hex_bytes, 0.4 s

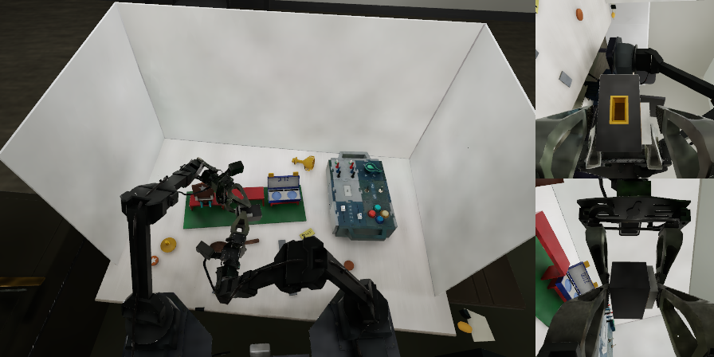R -74 834 432, 15 -9 98, 16 -98 -11, 51. L -64 831 464, 76 20 -62, 17 -98 -11, 66. Camera 1059, 0 82 57, 100 -1 0

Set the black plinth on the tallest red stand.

8027FB7FF800800800DA17FF7F97FF809805803D38
